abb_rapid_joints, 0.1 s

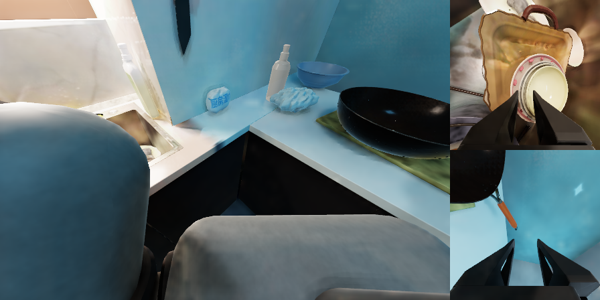R joints 59 49 128 -149 -21 38 -72, 215 -536 236, 49 -86 -13, 19 -4 98, 41. L joints -53 104 -82 -83 78 11 -57, 280 524 -115, 44 -44 -78, -17 -90 41, 25. Torso joints 359. Base. Camera 63 61 311, 70 -1 -72, -1 -100 0
T_ROB_R: MoveAbsJ [59.5,49.3,128.2,-149.4,-20.7,38.2,-71.7], vmax, fine, tool0;
T_ROB_R: g_MoveTo 41.1;
T_ROB_L: MoveAbsJ [-52.7,104.0,-81.9,-82.6,77.6,11.4,-56.6], vmax, fine, tool0;
T_ROB_L: g_MoveTo 25.5;
Set_torso [359.5];
Set_base [0.0,0.0,0.0];

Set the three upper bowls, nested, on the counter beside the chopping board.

T_ROB_R: g_MoveTo 41.9;
T_ROB_L: MoveAbsJ [-52.5,103.5,-81.9,-82.6,77.9,11.2,-55.9], vmax, fine, tool0;
T_ROB_L: g_MoveTo 26.4;
